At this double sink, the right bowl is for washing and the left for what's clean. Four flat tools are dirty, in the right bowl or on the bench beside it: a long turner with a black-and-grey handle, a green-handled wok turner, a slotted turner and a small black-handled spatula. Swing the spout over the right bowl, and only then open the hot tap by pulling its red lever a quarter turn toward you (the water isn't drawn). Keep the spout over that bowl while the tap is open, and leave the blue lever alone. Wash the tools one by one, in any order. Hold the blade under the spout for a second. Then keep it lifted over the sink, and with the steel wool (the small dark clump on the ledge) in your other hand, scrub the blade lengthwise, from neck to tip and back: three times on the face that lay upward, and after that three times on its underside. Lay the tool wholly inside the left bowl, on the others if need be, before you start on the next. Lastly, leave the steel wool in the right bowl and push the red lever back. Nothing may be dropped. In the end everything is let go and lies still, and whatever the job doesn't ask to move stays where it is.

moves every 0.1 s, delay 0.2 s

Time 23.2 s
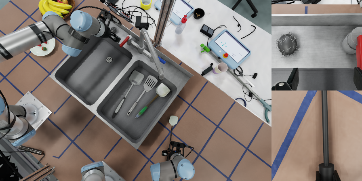C580 R554744184500600499598500481018 L466689367529589536578500437074

R500500500500500500483
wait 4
R500492499
R501485499
R504467514
R508450529
R510438544
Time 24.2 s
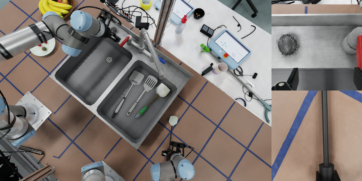C580 R554743184500600499598500481018 L466689367529589536578500437074

R511430553
R508444544
R508441546
R508439548
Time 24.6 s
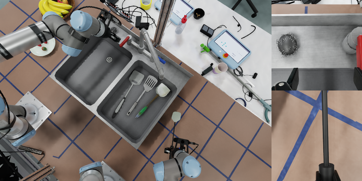C580 R556730192500600499598500481018 L466689367529589536578500437074

R508433553
R507428558
R504443546
R490446546501498500490
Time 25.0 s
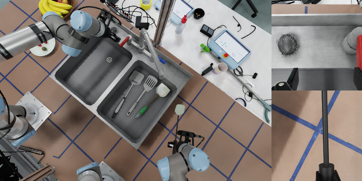C580 R558716203500600499598500481018 L466689367529589536578500437074

R476449546500496500490
R460448548500494500490
R449445551500493500490
R457457539500495500490
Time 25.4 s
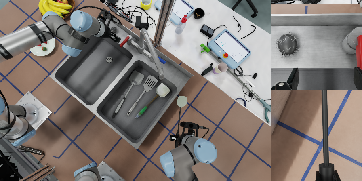C580 R557703215500600499598500482018 L466689367529589536578500437074

R453458540500494500490
R450457540501494499490
R444454544501493499490
R439450548501493499490
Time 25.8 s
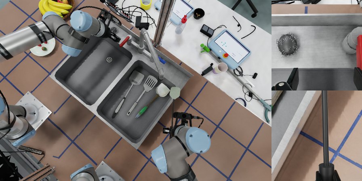C580 R545691227499600499599501488018 L466689367529589536578500437074

R452460538500495500490
R466472526500496500490
R480483515
R490490508
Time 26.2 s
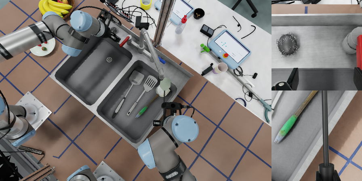C580 R534682236500600500600500492018 L466689367529589536578500437074

R495494504
R497496502
R498497501
R499498501
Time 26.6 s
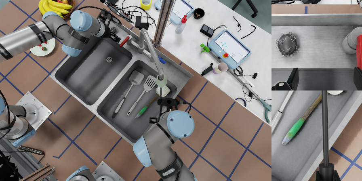C580 R530679239499600499600500494018 L466689367529589536578500437074

R499498501
R499498501
R499498501
R499498501
R500498500
R500498500
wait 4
L499501502
L498505507499505502500
L497510515499510504500
L495515523497517506500
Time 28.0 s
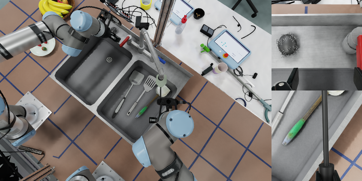C580 R530678239500600500600500494018 L466689367529589536578500437074

L493519532496524508500
L490523538495529508500
L488525542495532508500
L486525543495534506500
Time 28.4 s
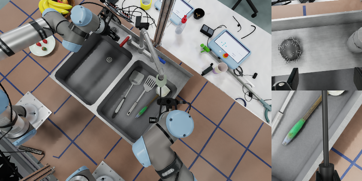C580 R530678239500600500600500494018 L465692372529591531569502428074

L485524542495533504500
L485522539496530503500
L486518534496526501500
L489513526497520501500
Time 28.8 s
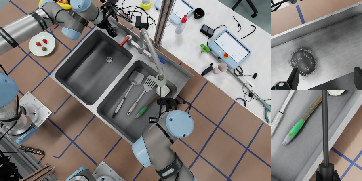C580 R530678239500600500600500494018 L462698382531593519547502412074

L492509517498513500500
L495505510499508500500
L497503505500504500500
L499501503
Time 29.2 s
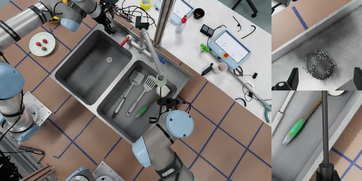C580 R530678239500600500600500494018 L460702389532594510531500405074

hold
hold
hold
L501504501500500500491
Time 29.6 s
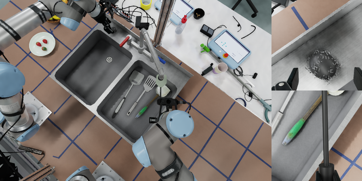C580 R530678239500600500600500494018 L459702389533594510528500404074

L502508501500500500491
L503510501500500500491
L504511501
L504512501
L504512500
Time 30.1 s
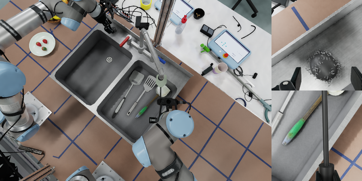C580 R530678239500600500600500494018 L460704390533594510528500404065

L504511500
L504511500
L504510499
L503509499
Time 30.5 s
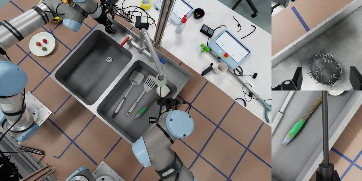C580 R530678239500600500600500494018 L460706390533594510528500404065

L503508499
L503507499
L503507499
L502506499
